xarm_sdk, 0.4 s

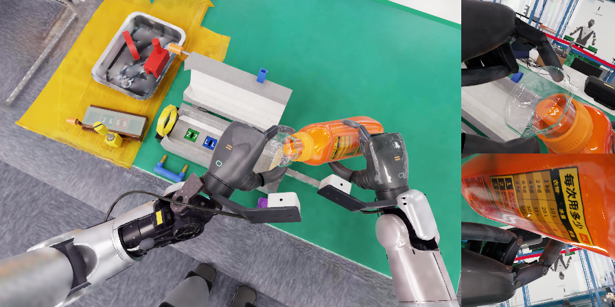R 481 -46 169, 36 72 -59, 73 17 66, 79, tips 45 93 142, 58 156 152, 32 95 72, 10 104 72, -13 111 70. L 384 56 242, 63 -60 -49, -75 -28 -60, 52, tips 43 -121 118, 47 -152 153, 18 -97 70, -3 -104 71, -18 -108 68. Camera 203 77 759, 25 12 -96, 45 -89 0
right.set_servo_cartesian([480.8, -46.5, 169.0, 132.1, -27.8, 130.4])
right.set_gripper_position(681)
right.move_thumb(45.2, 93.2, 142.3)
right.move_index(57.6, 155.7, 151.6)
right.move_middle(32.3, 95.3, 71.7)
right.move_ring(9.9, 104.0, 72.4)
right.move_little(-13.2, 111.4, 70.1)
left.set_servo_cartesian([384.3, 55.8, 241.6, -129.4, -39.0, -106.7])
left.set_gripper_position(458)
left.move_thumb(43.0, -121.3, 117.6)
left.move_index(47.2, -151.7, 153.4)
left.move_middle(18.2, -96.7, 69.6)
left.move_ring(-2.6, -103.7, 70.7)
left.move_little(-18.5, -107.7, 67.8)

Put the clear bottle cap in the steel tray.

right.set_servo_cartesian([482.2, -48.0, 169.0, 132.2, -27.4, 130.1])
right.set_gripper_position(551)
right.move_thumb(45.2, 92.6, 142.5)
right.move_index(57.5, 155.4, 151.6)
left.set_servo_cartesian([382.6, 56.3, 242.4, -129.4, -39.0, -106.8])
left.set_gripper_position(404)
left.move_thumb(43.1, -121.1, 117.9)
left.move_index(47.2, -151.4, 153.4)
left.move_ring(-2.6, -103.7, 70.8)
